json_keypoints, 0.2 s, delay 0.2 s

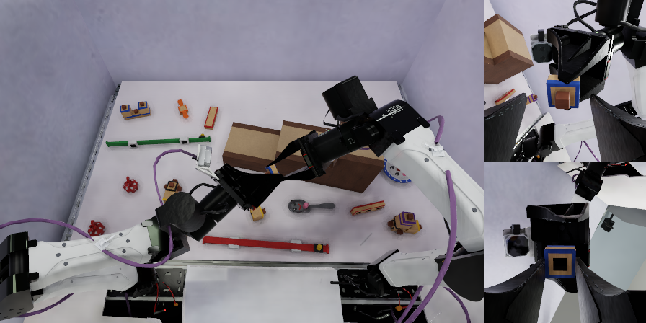R 177 -28 310, -9 79 -61, -79 -43 -44, 31. L 167 -14 300, 67 -72 17, -42 -18 89, 71. Camera -110 32 836, 51 2 -86, 1 -100 -2
{"right": {"points": [187.5, -121.9, 383.5, 196.6, -16.6, 321.2, 156.7, -38.6, 298.8]}, "left": {"points": [85.9, 71.8, 279.5, 147.5, -22.7, 340.6, 185.9, -6.2, 260.2]}}

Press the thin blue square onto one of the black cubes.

{"right": {"points": [187.4, -121.9, 383.5, 184.4, -23.3, 314.4, 168.7, -32.0, 305.6]}, "left": {"points": [88.5, 74.5, 285.7, 149.9, -19.5, 347.6, 188.7, -3.5, 268.0]}}
